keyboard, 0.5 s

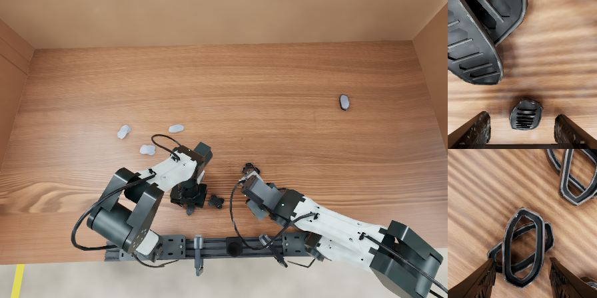R 77 880 128, -20 94 26, 78 0 62, 45. L -143 887 108, -7 92 -38, 98 0 -17, 45. Camera 903, -4 95 32, 100 4 0

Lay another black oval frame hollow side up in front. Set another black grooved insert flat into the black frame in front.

R> s1 x21 L> x28
